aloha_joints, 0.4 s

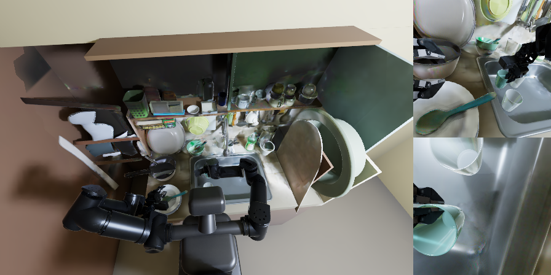R joints -72 -20 102 -91 -10 56 48, 470 -51 89, 13 2 -99, 96 25 13, 5. L joints 8 138 -46 -154 21 3 39, 293 275 292, 73 -39 -56, -62 -5 -78, 35. Camera -126 0 1343, 63 -3 -78, -7 -100 -1
[0.143, 2.407, -0.799, -2.690, 0.368, 0.047, 0.677, 0.33, -1.259, -0.351, 1.784, -1.583, -0.175, 0.979, 0.844, 0.05]

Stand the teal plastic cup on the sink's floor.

[0.143, 2.407, -0.799, -2.690, 0.368, 0.047, 0.677, 0.32, -1.255, -0.346, 1.785, -1.572, -0.173, 0.975, 0.844, 0.32]
